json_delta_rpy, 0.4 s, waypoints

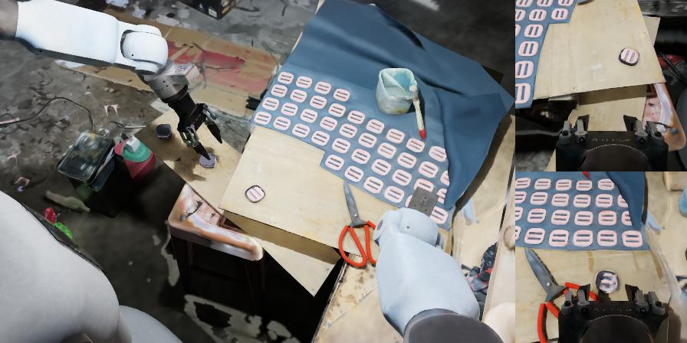R 620 -302 39, 50 9 -86, 19 -98 0, 58. L 524 174 33, 11 -49 -87, -97 -23 1, 57. Camera 74 -363 963, 42 37 -83, 66 -75 0

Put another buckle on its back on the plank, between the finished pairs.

{"left": {"position": {"x": -8.5, "y": -84.2, "z": 34.1}, "rotation": {"roll": -0.1, "pitch": -0.9, "yaw": -12.7}, "grip": 0.56}}
